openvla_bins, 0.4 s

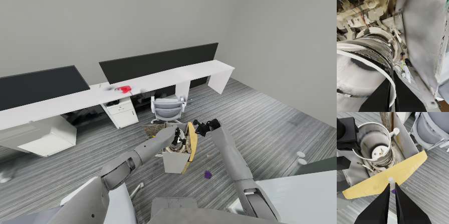R 249 178 837, -42 41 81, 51 -63 59, 12. L 49 290 868, 0 71 71, -34 66 -67, 6. Base. Camera 1684, 0 -69 -73

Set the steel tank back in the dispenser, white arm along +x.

128 128 128 128 128 128 21 128 125 127 128 127 129 0 128 128 128
